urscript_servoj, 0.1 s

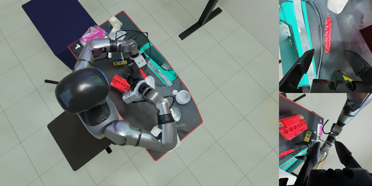R joints -70 -64 50 -25 -7 -39 28, 169 47 233, -19 91 -36, -12 34 93, 37. L joints -66 55 -67 19 -21 11 -63, 297 106 39, -3 -47 -88, -99 13 -3, 82. Camera 70 -182 905, 15 19 -97, 78 -62 0
servoj([-1.2168, -1.1093, 0.8669, -0.4399, -0.1181, -0.6751, 0.4840]) # right
rq_move(139) # right
servoj([-1.1601, 0.9665, -1.1673, 0.3317, -0.3624, 0.1913, -1.0975]) # left
rq_move(0) # left

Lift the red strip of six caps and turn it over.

rq_move(138) # right
servoj([-1.1831, 0.9655, -1.1592, 0.3318, -0.3679, 0.1922, -1.0973]) # left
